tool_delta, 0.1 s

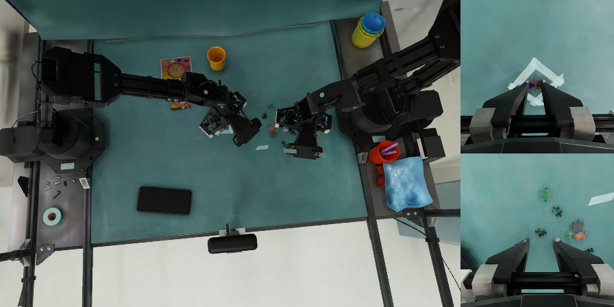R 197 821 257, 0 100 1, -99 0 12, 33. L -28 849 288, 0 100 0, -72 0 -70, 17. Camera 861, -1 98 21, 100 1 0

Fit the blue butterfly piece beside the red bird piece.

R500500500500500500501 L501498491502501500496
